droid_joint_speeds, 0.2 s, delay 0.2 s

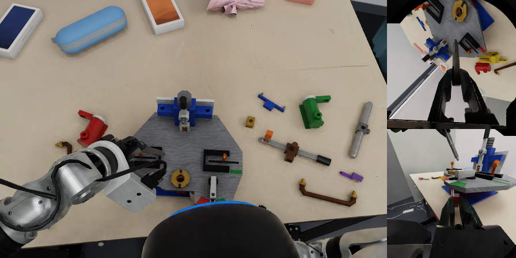R joints -31 -57 103 4 22 -61 -35, 189 -49 40, 64 77 -1, 77 -64 2, 9. L joints -65 83 -40 -41 12 3 -66, 278 102 193, 58 -29 -76, -29 80 -53, 15. Camera 37 23 696, 46 -5 -89, -11 -99 0

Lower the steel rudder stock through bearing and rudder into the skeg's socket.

[0.00, 0.00, 0.00, 0.00, 0.00, 0.00, 0.00, 1.00, -0.53, -0.57, -0.29, 0.13, 0.02, -0.26, -0.57, 1.00]
